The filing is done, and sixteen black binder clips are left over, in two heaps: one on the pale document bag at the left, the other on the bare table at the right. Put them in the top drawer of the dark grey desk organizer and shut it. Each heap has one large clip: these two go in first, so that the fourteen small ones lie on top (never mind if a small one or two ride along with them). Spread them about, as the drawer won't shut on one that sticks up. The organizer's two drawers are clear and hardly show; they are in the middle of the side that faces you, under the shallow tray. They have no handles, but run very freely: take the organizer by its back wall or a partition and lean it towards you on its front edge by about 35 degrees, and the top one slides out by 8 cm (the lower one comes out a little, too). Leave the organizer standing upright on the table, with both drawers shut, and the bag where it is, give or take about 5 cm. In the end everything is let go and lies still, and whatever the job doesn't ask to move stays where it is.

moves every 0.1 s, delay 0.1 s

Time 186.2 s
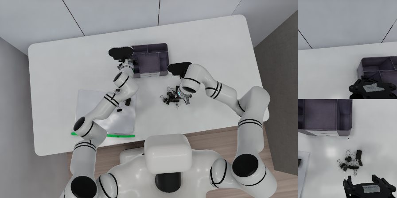C580 R535769298500600500599500515062e583693279 L473773348494581559600500510002e445704256

L499492488516504501499
L499494487515504500499
L500495486515504499499e482512468
L500495485515503499499e485511468
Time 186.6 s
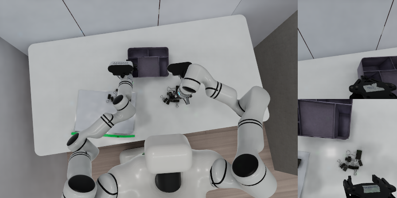C580 R535769298500600500599500515062e583693279 L473769343497564576600500504002e438713241

L499495484516503501499
L499497482515501500499
L502501480513501499499e503510467
L502503488507500499499e501504484
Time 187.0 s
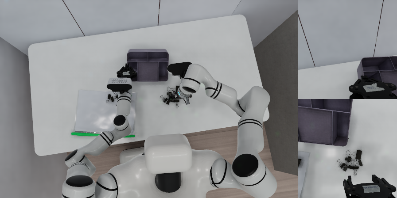C580 R535769298500600500599500515062e583693279 L473766338499544590600500502002e435717228

L500504495
hold
hold
L499501503497500500499
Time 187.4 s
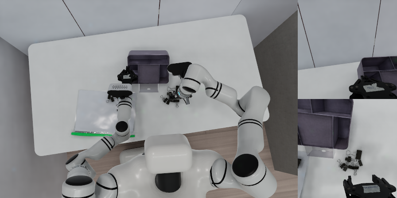C580 R535769298500600500599500515062e583693279 L473767336499541591600500501002e436718225

L499501506494500500499
L499502508492500500499
L499502509491500500499
L499504514487500500499e490481542
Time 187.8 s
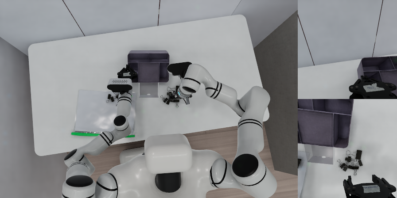C580 R535769298500600500599500515062e583693279 L473767338499549587600500501002e434716231

L499506518483500500499e492473553
L499507518482500501499
L498506516485500501499
L497504512489500501499
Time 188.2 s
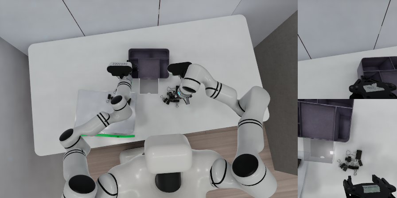C580 R535769298500600500599500515062e583693279 L474770344500568573600499500002e433707248

L497504510491499501499
L497504509492499501499
L498503509493500500499
L498502508495500500499
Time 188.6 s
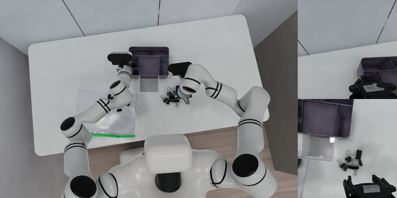C580 R535769298500600500599500515062e583693279 L474773347500578562600500501002e436700257

L497502507495499500499
L498502507494500501499
L499502507494500501499
L499500506
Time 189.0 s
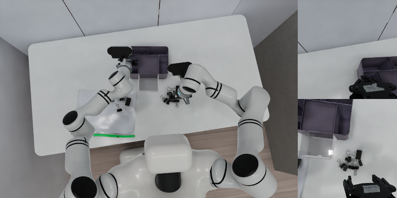C580 R535769298500600500599500515062e583693279 L473775349500583555600500500002e439696262

L499500502
hold
hold
R500509507500504500469 L500500500500500500532
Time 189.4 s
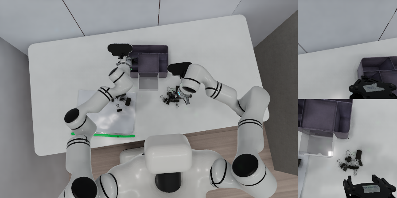C580 R535769298500600500599500515062e583693279 L473774350499584554600500501002e440695263

R501519513500508500469 L500500500500499500532
R501531517499511500481 L500490495500500500523
R501537520499513500500 L500479490500500500506
R501530517499512500500 L498476484498499499500
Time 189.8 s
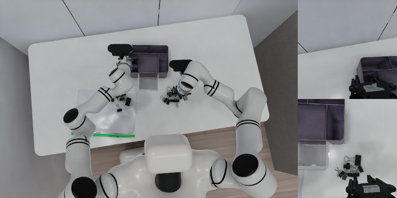C580 R536778305500600500600500502032e581695278 L473772349499584554600500501032e439694263

R500521511500508500500 L496477480495499499500
R498511506500504501500 L493487466491498499500
R498504501 L489496456488497500500
R498500499 L487503443485496499500
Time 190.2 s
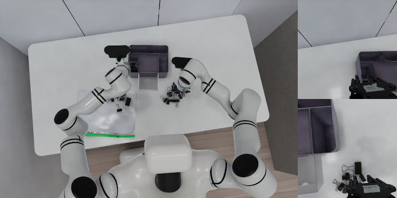C580 R536785309500600500600500492032e578697277 L472765337499589545600499503032e433692263

R497500499 L485503438484495499500
R498500499 L484503435482495499500
R498500499 L485503436482496499500
L485503440484496499500
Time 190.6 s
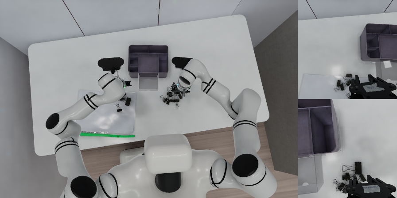C580 R536785309500600500600500492032e578697277 L467766311499598521600499509032e427692259

L486503442485496499500
L489502457489497500500
L492501471492498500500
L497500487496499499500
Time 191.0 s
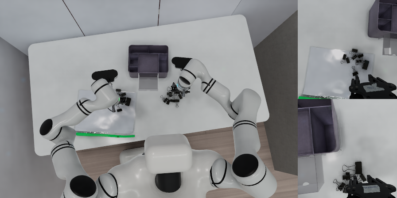C580 R536785309500600500600500492032e578697277 L463767290500600502599500513032e422694255

L498500497
hold
hold
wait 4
R501501513 L505505503500488500521
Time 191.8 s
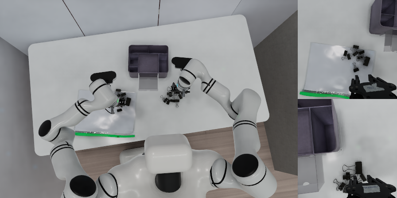C580 R536785309500600500600500492032e577697278 L462767288500600500599500514032e422694254

R502501525 L510510506500477500521
R503504528 L518516509500466500512
R503507523 L523520512500457500500
R502514512 L526521512500457500500
